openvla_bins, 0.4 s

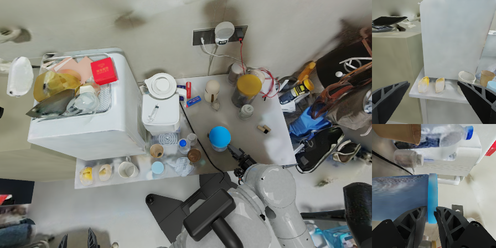R 211 103 915, -67 -67 32, -10 -35 -93, 16. L -386 399 678, -25 -79 57, 97 -23 10, 79. Camera 1033, 0 -35 -94

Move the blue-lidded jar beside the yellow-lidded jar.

164 119 96 124 132 128 0 128 128 128 128 128 128 255
